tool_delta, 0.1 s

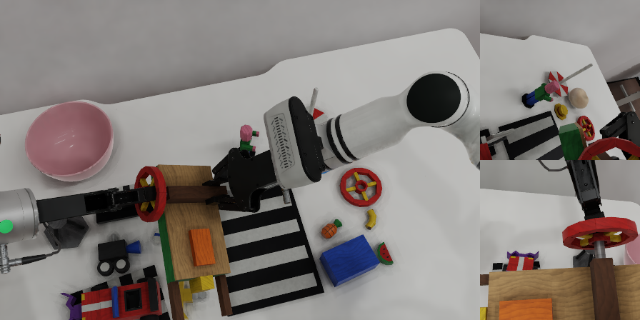R -36 641 284, -77 64 -5, -20 -16 97, 18. L -128 585 255, 78 50 38, 61 -75 -25, 23. Camera 804, 0 89 46, 100 0 0

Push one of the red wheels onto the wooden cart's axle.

R500500500500500500482 L498499507500500500495
